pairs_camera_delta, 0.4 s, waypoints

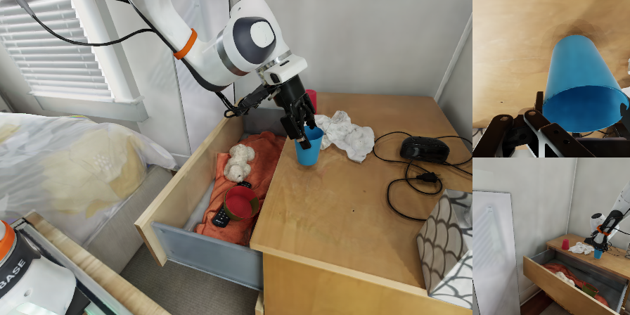R 191 -47 604, 50 81 30, 48 -55 68, 74. Camera 423, -9 -80 -59

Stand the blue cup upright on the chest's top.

position x=+5 y=+1 z=+6 rotation rx=+1.0 ry=-1.6 rz=+0.2 grip=-40
